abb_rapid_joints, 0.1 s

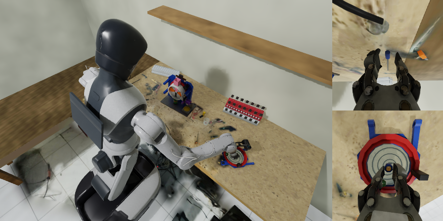R joints -65 -54 101 -61 -60 17 56, 448 -625 32, 37 -33 -87, -66 -75 1, 22. L joints 58 -36 -64 -55 -147 19 64, 398 568 31, 13 -1 -99, 7 100 0, 37. Camera -269 -590 1164, 47 43 -77, 67 -74 0
T_ROB_R: MoveAbsJ [-64.6,-54.1,101.2,-60.9,-60.1,17.1,56.3], vmax, fine, tool0;
T_ROB_R: g_MoveTo 22.1;
T_ROB_L: MoveAbsJ [58.0,-36.3,-63.6,-55.0,-147.2,19.1,64.2], vmax, fine, tool0;
T_ROB_L: g_MoveTo 36.9;

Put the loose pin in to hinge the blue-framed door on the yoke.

T_ROB_R: g_MoveTo 0.0;
T_ROB_L: MoveAbsJ [57.1,-37.4,-63.0,-53.3,-146.2,19.8,63.4], vmax, fine, tool0;
